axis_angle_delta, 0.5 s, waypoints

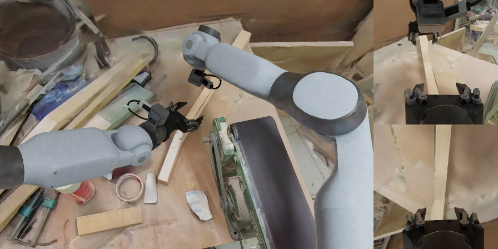R 753 -234 105, 45 -34 -83, 60 80 0, 65. L 582 -111 109, 53 -65 -55, -77 -64 0, 74. Camera 168 -16 883, 43 -7 -90, -16 -99 0

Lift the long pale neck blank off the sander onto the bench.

done
